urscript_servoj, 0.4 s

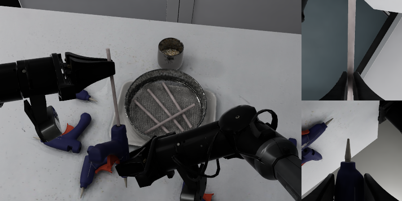R joints 29 102 -60 74 62 105, 233 37 163, -15 84 -52, -81 20 55, 29. L joints -5 80 -51 83 -56 76, 328 85 315, 47 -87 -16, 73 49 -48, 5. Camera 4 -47 718, 56 10 -82, 17 -98 0
servoj([0.5030, 1.7774, -1.0525, 1.2903, 1.0799, 1.8310]) # right
rq_move(183) # right
servoj([-0.0803, 1.4013, -0.8912, 1.4519, -0.9845, 1.3233]) # left
rq_move(242) # left

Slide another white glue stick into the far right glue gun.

servoj([0.5039, 1.7774, -1.0526, 1.2902, 1.0786, 1.8318]) # right
rq_move(255) # right
servoj([-0.0586, 1.4626, -0.9384, 1.5013, -1.0188, 1.1982]) # left
rq_move(255) # left
